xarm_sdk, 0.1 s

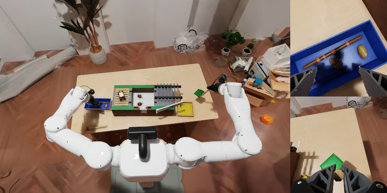R 490 -491 253, 64 12 -76, -1 -99 -16, 12. L 504 388 89, 29 -16 -94, -49 -87 0, 62. Camera -173 -20 1273, 52 0 -86, -4 -100 -2
right.set_servo_cartesian([489.6, -491.2, 252.8, -167.9, -38.9, -8.1])
right.set_gripper_position(122)
left.set_servo_cartesian([504.4, 387.6, 89.4, -179.8, -19.6, -29.4])
left.set_gripper_position(630)

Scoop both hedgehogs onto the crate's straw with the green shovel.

right.set_servo_cartesian([499.1, -468.7, 274.0, -168.0, -38.9, -5.0])
right.set_gripper_position(0)
left.set_servo_cartesian([504.2, 381.9, 97.5, -179.8, -19.7, -27.4])
left.set_gripper_position(631)
